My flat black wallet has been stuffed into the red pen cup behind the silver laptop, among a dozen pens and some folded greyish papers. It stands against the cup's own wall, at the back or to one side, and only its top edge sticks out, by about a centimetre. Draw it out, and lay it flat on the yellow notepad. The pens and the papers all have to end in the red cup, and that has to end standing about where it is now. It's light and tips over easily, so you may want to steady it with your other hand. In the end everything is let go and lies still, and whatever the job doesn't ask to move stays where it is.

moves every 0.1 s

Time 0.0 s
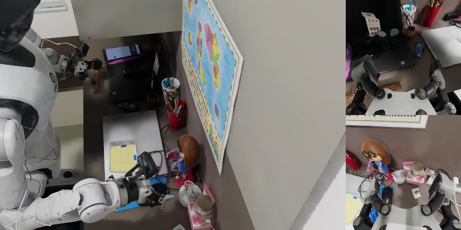C547 R498720381587528541542501409121e378745367 L415747543596528495495500400120e292703507

L513500493498501504488
L527500486495503507488
L535495481495505507492
L522496488498503504500
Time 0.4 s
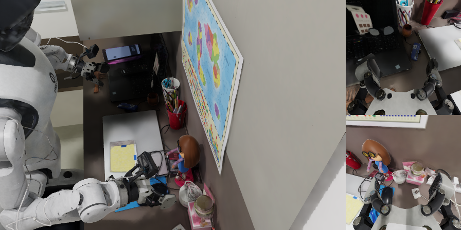C547 R498720381587528541542501409121e378745367 L424748539592538491492494400109e295708514

L522495488497503503500
L528499485495503507500
L535495482495504507500
L522495488497503504500
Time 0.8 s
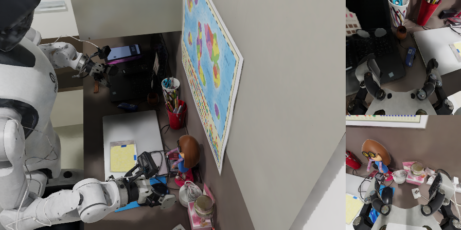C547 R498720381587528541542501409121e378745367 L434748534588546485490486401109e303715523

L522496488498503503500
L528500484496503506500
L534497481496503506500
L522497489498502503500
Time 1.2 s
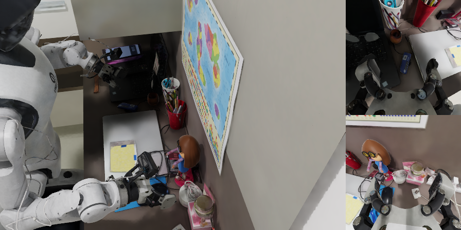C547 R498720381587528541542501409121e378745367 L444748528583552480488481403109e314722531

L521499486499500499500
L525505482500497498500
L529505476500498497500
L518502484
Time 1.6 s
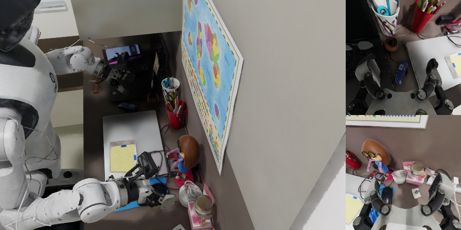C547 R498720381587528541542501409121e378745367 L453749522585550482490482402109e321728531

L517504483501497496500
L523508480503493493500
L525509471502494492500
L516506480501497495500
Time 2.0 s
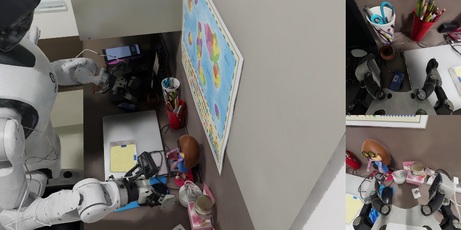C547 R498720381587528541542501409121e378745367 L462752515590543492497487401109e327733525

L516507480501497495500
L523508480504494493500
L525510472503494492500
L517506480501496495500
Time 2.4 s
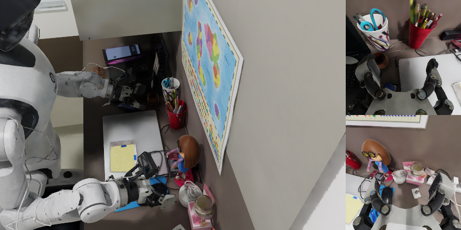C547 R498720381587528541542501409121e378745367 L470755508594534501504492400109e332737517

L516508480501496496500
L523508480504494492500
L524510474503495492500
L516508481502496496500
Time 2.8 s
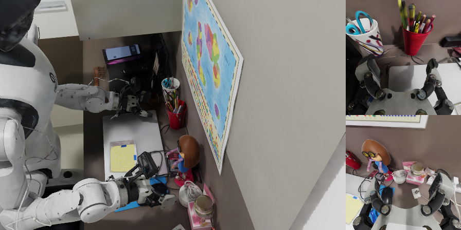C547 R498720381587528541542501409121e378745367 L478758501596525510511497401109e339740509

L514506485501497497500
L514504487502497496500
L513505487502497496500
L511504488501497496500
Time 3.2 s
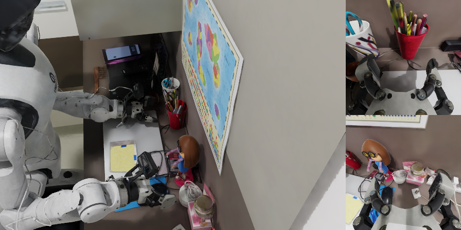C547 R498720381587528541542501409121e378745367 L484760496597519515516499401109e345741504

L508503491501498498500
L507502493501499498500
L506501494
L505502494501499499500
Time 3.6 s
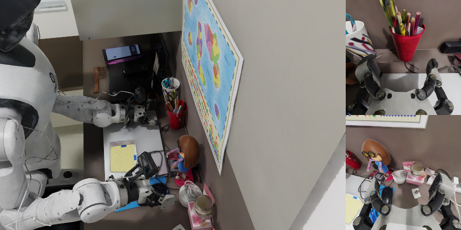C547 R498720381587528541542501409121e378745367 L486761493597516517518500402109e348742501

L505501495501498498500
L505501494
L504501495500499499500
L503500498
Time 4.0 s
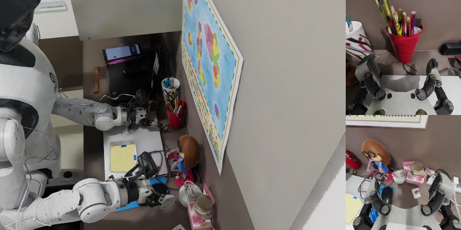C547 R498720381587528541542501409121e378745367 L488762492597514519519500402109e350742499

hold
hold
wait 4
L515499501500497500500
L530499503500493500500
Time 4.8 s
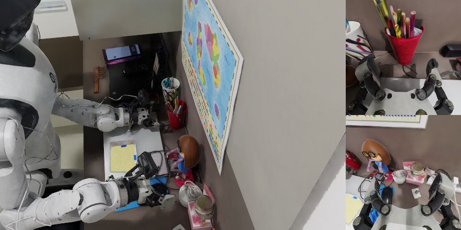C547 R498720381587528541542501409121e378745367 L492762492596514523523500403109e353742497

L523498503500495499500
L521499503500497500500
L525502506500497501500e529498502
L528499506e531497506
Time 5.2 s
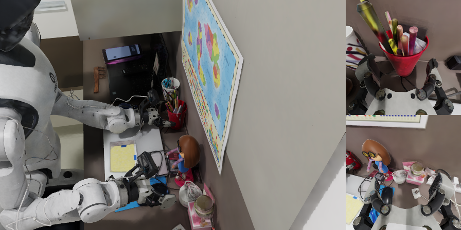C547 R498720381587528541542501409121e378745367 L502762494595515528528499404109e364741495

L526498507
L515499505501499500478
L505499503501499500478
L501501500500500500486
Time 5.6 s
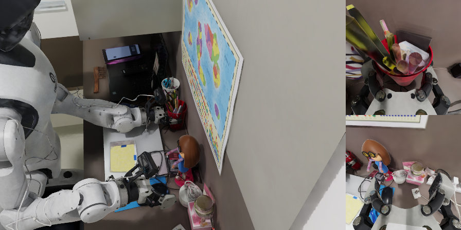C547 R498720381587528541542501409121e378745367 L507761495595514528529500404091e370740496

L500501500500500500495
L500500500500500500495
hold
L500501500500500500506
hold
L499500499500507500500
L498500498500514500500
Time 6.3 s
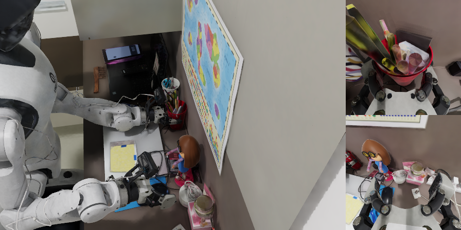C547 R498720381587528541542501409121e378745367 L507761494597514521522500402091e369741499

L496500499500516500500
L496500500501516500500
L496500500501516500500
L496500501501515500500
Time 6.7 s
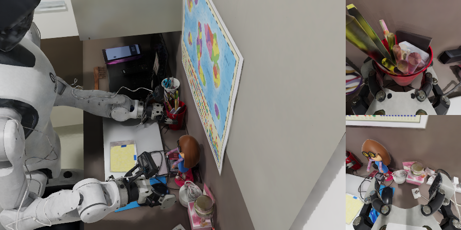C547 R498720381587528541542501409121e378745367 L506761493599514497497500400091e366741510

L497500501500515499500
L498500501500516499500
R496501515499498502460 L499500502501513500500
R493501529498496503460 L499500503501510500500
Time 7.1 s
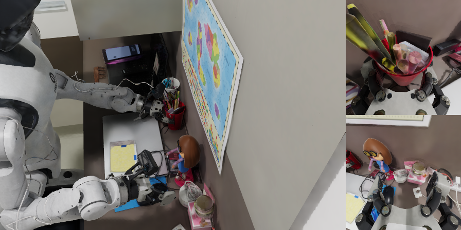C547 R497721384585531542544501410098e379745368 L505761492596514476476499403091e366740519

R491500537498495503460 L499500502501510500500
R491500537498495504460 L499500502501511500500
R491500537497495504460 L500500502500510500500
R491499537497495503461 L500500502500510499500
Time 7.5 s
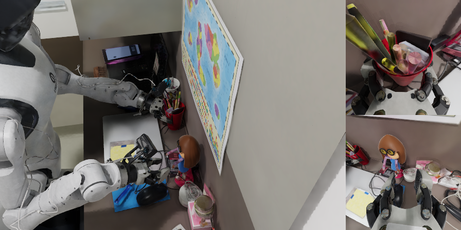C547 R493722399581538546549500413040e380745369 L504761491591514461461499408091e369738525

R490499538498494503476 L500500502501510499500
R491499537498494503490e508498495 L500500502501510500500
R491499536498495503500e511497492 L500500501500511500500
R491500536497495504500 L501500501500506500518
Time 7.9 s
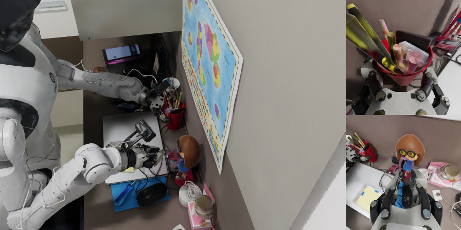C547 R489722413575544550555501417023e383745368 L504761491584514448448500415093e373736529

R491500538497495504500 L501500502501501500518
R492498537498495503500 L500501500500500500512
R496500538498496502500e520496495 L494500502500495500500
R500501538498498502500e523494494 L487500505500490500500
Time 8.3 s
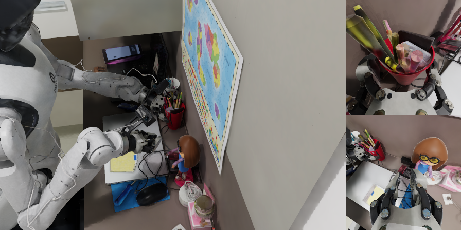C547 R486723428570549552559501419023e390744370 L503761493587514453452500412108e371736529

R501504535497498503500 L483501503500490500500
R504504535498499503500 L483501503500490500500
R508505536498501502500 L483500503499490500500
R509505536498501502500e525495512 L483500503499490500500
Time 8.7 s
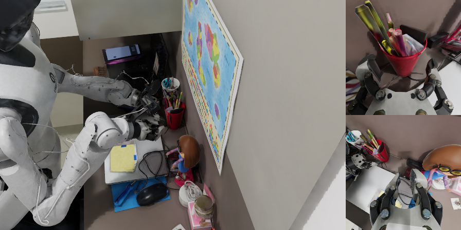C547 R488725442568553550558501419023e399743375 L497761495593514466466500406108e360739526

R510505536499501502500e526493511 L480499503500492500500
R512506534498502502500 L477498503500494500500
R510506536498502502500 L476498505500494501500
R510505536498502502500 L472497506500496501500
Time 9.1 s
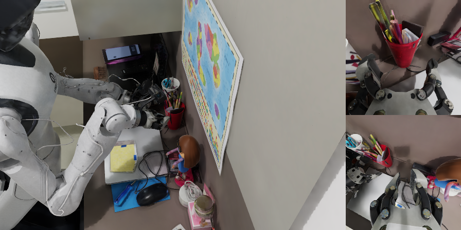C547 R493728455569557545555501416023e408740382 L488760496596515475475500403108e350739524

R510506536498502502500 L468494505
R510506536498502502500e519490523 L468495506500500502500
R510505536499502502500e518489523 L467495506
R511504535498502502500 L467493506e466490503
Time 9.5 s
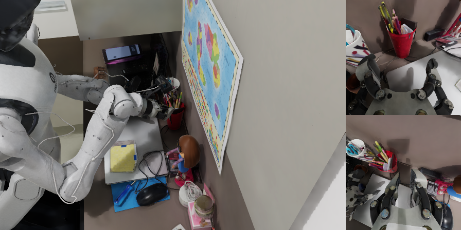C547 R497731469568560541551501414023e414737392 L475757498596516476475500403108e338736526

R510505532498502502500 L469494506501500501500e469490502
R506503521 L479496504
R505502517499501501500 L491499501
R506502517 L497500500
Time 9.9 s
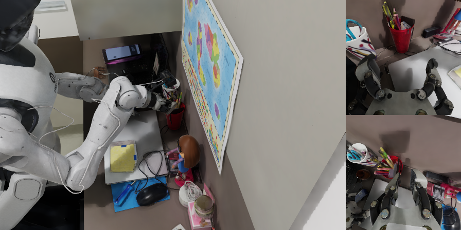C547 R500732478568562539550500413023e417734400 L469756500596517476476500403108e330734527

R505502517499501501500
R504502513
R503501511
R503501509
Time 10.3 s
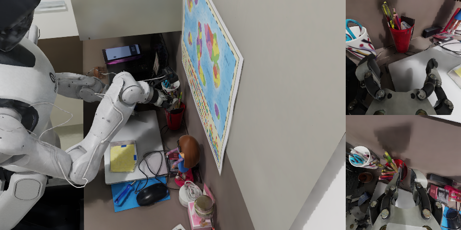C547 R501733483568563538549500413023e418731405 L469756500596517476476500403108e330734527

R503501507500501501500
R502500507
R502500507
R502501506e507494501
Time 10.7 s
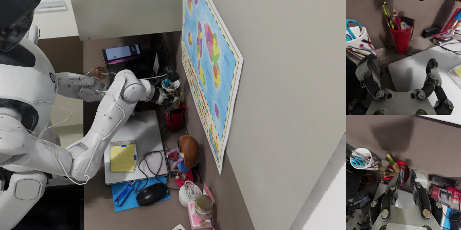C547 R502734486567564538548501412023e419730407 L468756500596517476475501403108e330734527

R502500505e508494499
R502499501
hold
hold
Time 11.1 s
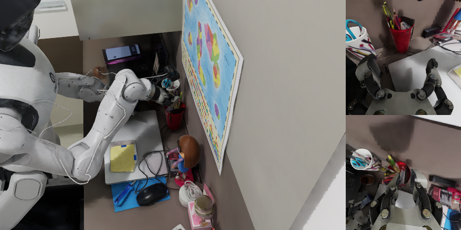C547 R502734487567564537548501412023e421729406 L468756500596517476475501403108e330734527

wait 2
R501503500499501500500
R502506501
R503507501
R503507501500501500500
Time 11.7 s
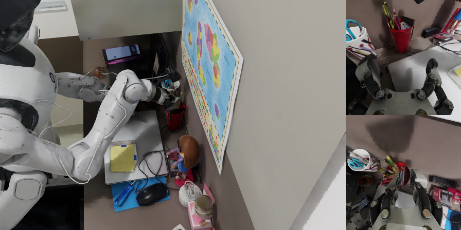C547 R503736487568564536547500412023e421729406 L468756500596517476475501403108e330734527

R502507501
R501507501
R501508501500501501500
R502509501
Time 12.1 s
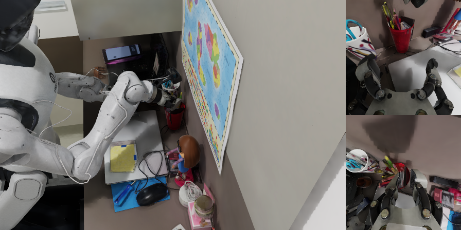C547 R504738487568564535546500411023e420729407 L468756500596517476475501403108e330734527

R502509501500502500500e503499497
R501507501e503499497
R502506500
R503506500
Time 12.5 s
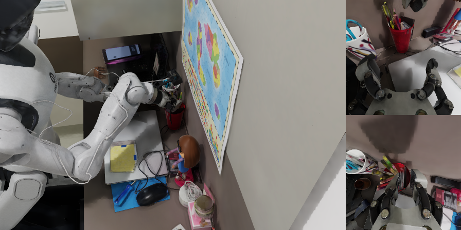C547 R505740488569564534545500410023e421729406 L468756500596517476475501403108e330734527

R503508500500501501500
R503509500
R502507501500501500500
R501507501
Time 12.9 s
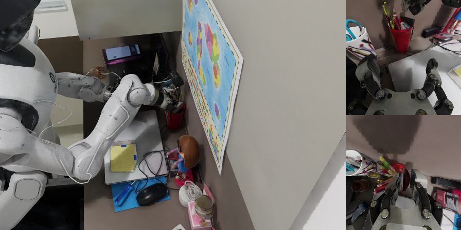C547 R507743488570564533543500410023e421729406 L468756500596517476475501403108e330734527

R500509501
R500509500
R499507500
R499506501
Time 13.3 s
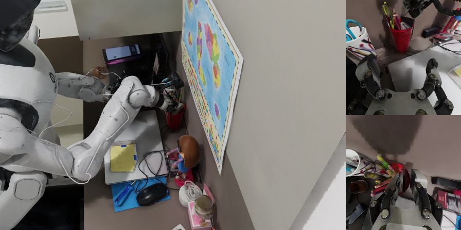C547 R507745488570564533543500410023e420730406 L468756500596517476475501403108e330734527

R499506501
R499506500e502499497
R498505501e503499497
R501504499
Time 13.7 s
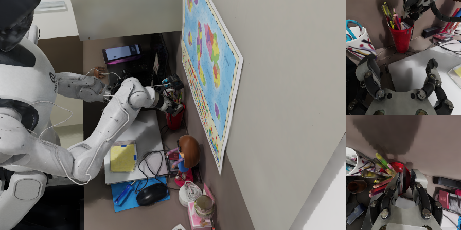C547 R507747488569564533543500410023e420730405 L468756500596517476475501403108e330734527

R500503500
R500503500
R500504500
R499505499
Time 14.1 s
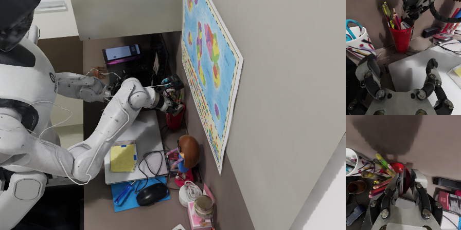C547 R507747488570563533543500410023e420730405 L468756500596517476475501403108e330734527

R499506499
R499506499
R500500500500500500500
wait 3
R499502499
R498504499500500502500
R498505499
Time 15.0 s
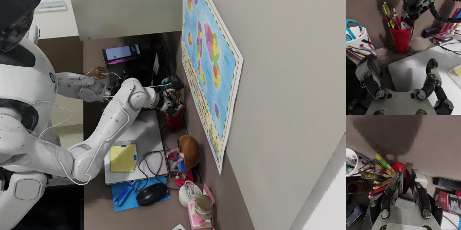C547 R507747488570563534543500410023e420730405 L468756500596517476475501403108e330734527

R498505499
R498506500
R498506500
R498507500
R498507499
R498508499
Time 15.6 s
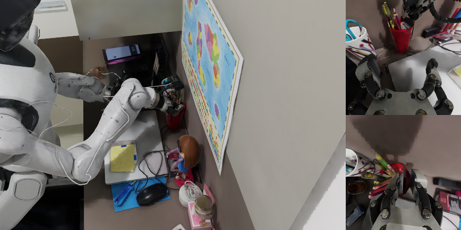C547 R507747488570563534543500410023e420730405 L468756500596517476475501403108e330734527

R498508499
R500500500500500500500
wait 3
R498502500499500501500
R497503499499500502500
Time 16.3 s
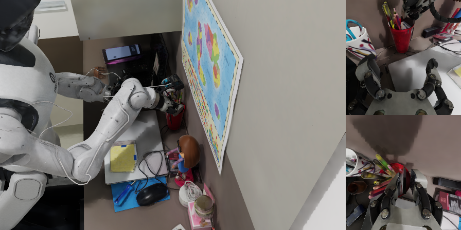C547 R507747488570563533543500410023e420730405 L468756500596517476475501403108e330734527

R498502500499500502477
R499502500499500501477
R499502500500500500489
hold
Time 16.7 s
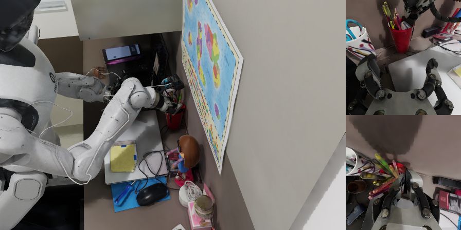C547 R507747488569564533543500410003e420729406 L468756500596517476475501403108e330734527

hold
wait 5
R500501500500500500514
R500501500500500500512
R500501500500500501509
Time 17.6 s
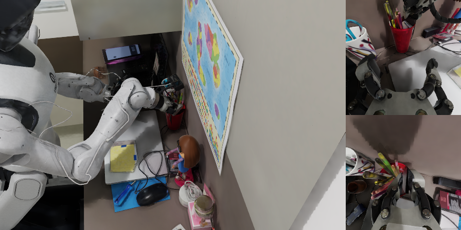C547 R507747488569564533543500410013e420730405 L468756500596517476475501403108e330734527

hold
hold
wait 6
R500501500500500500508
R500502500500500500508
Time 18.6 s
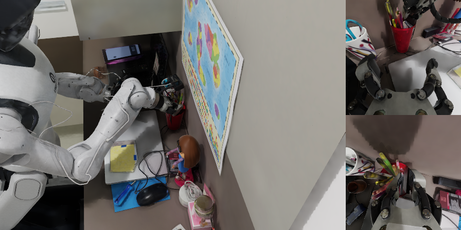C547 R507747488569564533543500410019e420730405 L468756500596517476475501403108e330734527

R500502500500500500483
R500501500500500500480
R499502500499500501490
R499502500
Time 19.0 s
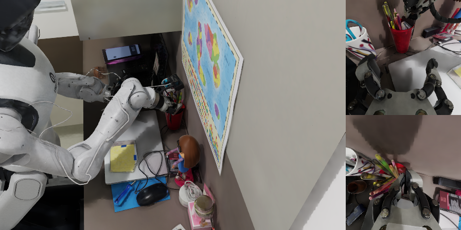C547 R507747488569564533543500410002e420730405 L468756500596517476475501403108e330734527

hold
hold
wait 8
R500500500500500500521
R500498500500500500521
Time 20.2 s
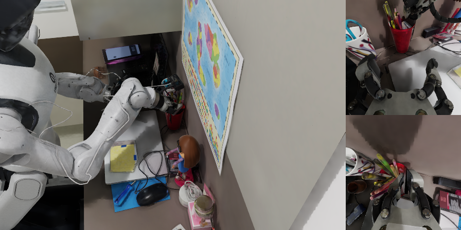C547 R507747488569564533543500410013e420729406 L468756500596517476475501403108e330734527

R497498498499500502515
R495497497498500504500
R494497497498500504500
R495496497498500504500
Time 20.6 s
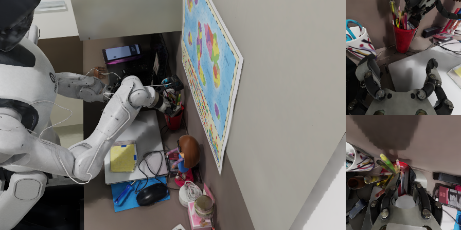C547 R504748487564570531543500410022e421729406 L468756500596517476475501403108e330734527

R496496498499500503500
R497496499499500502500
R497497499499500502500
R499496500
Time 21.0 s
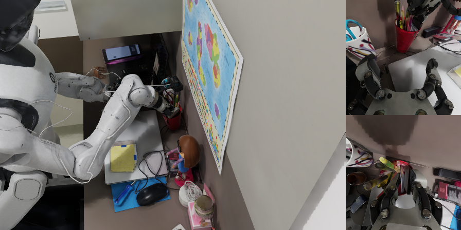C547 R502749485561574529543500410022e422728406 L468756500596517476475501403108e330734527

R500497501
R501498501e505497496
R501498501e505497496
R503496500
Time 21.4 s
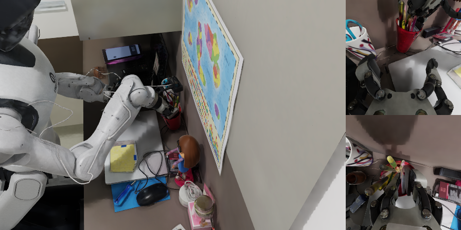C547 R501750485561574529543500410022e423728405 L468756500596517476475501403108e330734527

R503495501
R502495501
R502496500
R501497500
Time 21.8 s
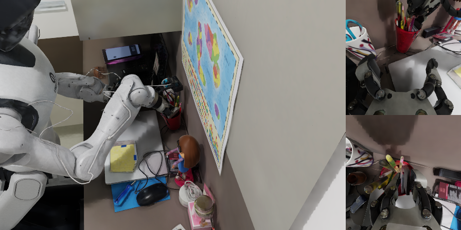C547 R502749486561573529543500410022e423728405 L468756500596517476475501403108e330734527

R501498500
hold
hold
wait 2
R501500502
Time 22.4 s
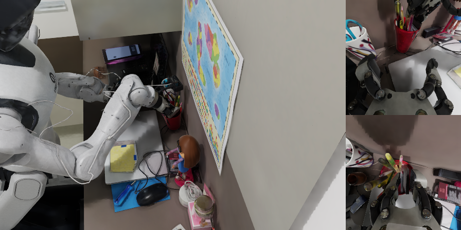C547 R502749486562573530543500410022e423727405 L468756500596517476475501403108e330734527

R502500504500500499500
R502499506501500498500
R501499506
R501500506501500499500
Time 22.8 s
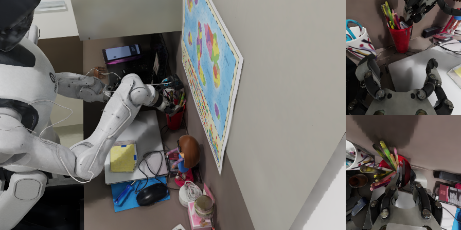C547 R503748487564571530543500410022e423727406 L468756500596517476475501403108e330734527

R502500507501500498500
R501500507
R500501506500500499500
R500500504
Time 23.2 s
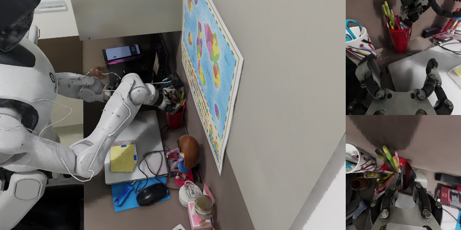C547 R504747489565569531543500410022e423727407 L468756500596517476475501403108e330734527

R500500503501500499500
R500498503
R498498502e505497497
R498494501e507495497
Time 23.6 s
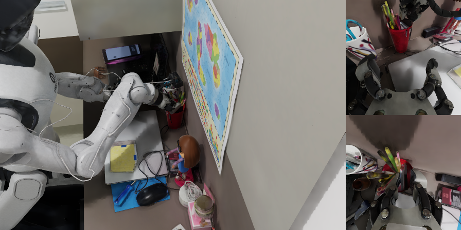C547 R504746490566568531543501410022e424726407 L468756500596517476475501403108e330734527

R500489500
R500492501
R500497501
hold
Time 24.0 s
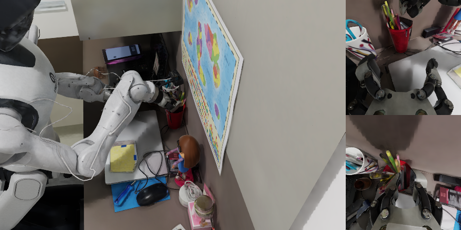C547 R504744490566568531543500410022e425725406 L468756500596517476475501403108e330734527

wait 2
R497502499498499502495
R495503497497499505495
R496503497498500505500
R497503497498500505500
